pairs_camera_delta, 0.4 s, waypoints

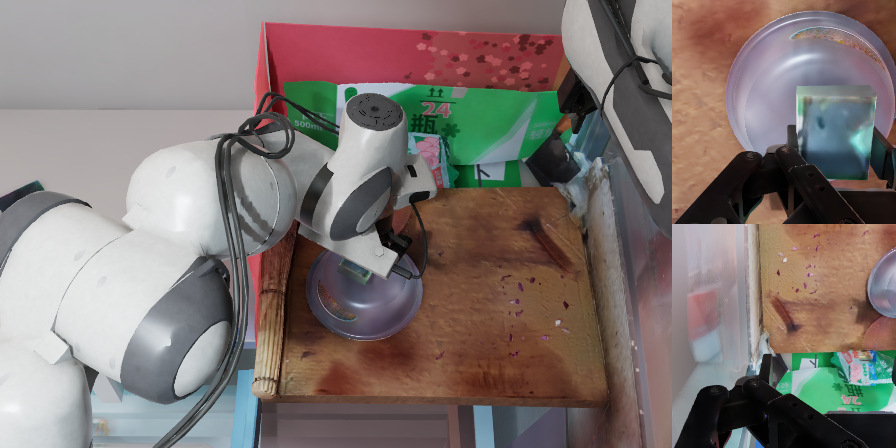R 318 -109 944, 0 47 88, -100 -2 1, 87. L 43 51 1268, -1 54 84, -86 -43 27, 51. Camera 1227, 0 -55 -84

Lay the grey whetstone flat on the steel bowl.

R: position x=+0 y=+0 z=-1 rotation rx=+0.3 ry=+0.1 rz=-0.1 grip=+1 | L: position x=+5 y=+2 z=+1 rotation rx=+0.1 ry=+0.8 rz=-0.3 grip=-41
